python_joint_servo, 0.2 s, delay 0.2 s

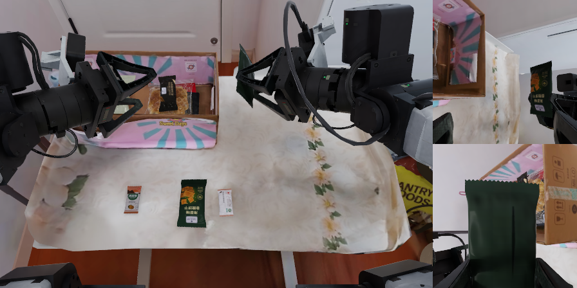R joints 13 70 42 -6 -40 49, 311 -51 202, 48 76 -43, 3 -51 -86, 48. L joints 5 60 35 -10 51 -44, 294 125 206, 58 -73 -36, -1 -46 89, 78. Camera -25 5 570, 52 0 -86, 0 -100 0
right.servo_j([0.218, 1.219, 0.725, -0.101, -0.697, 0.858])
right.gripper.move(0.048)
left.servo_j([0.085, 1.049, 0.607, -0.168, 0.883, -0.774])
left.gripper.move(0.078)

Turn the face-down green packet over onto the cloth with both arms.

right.servo_j([0.271, 1.309, 0.452, 0.694, -0.868, 1.630])
right.gripper.move(0.046)
left.servo_j([-0.086, 1.298, 0.457, 0.628, 1.044, -1.583])
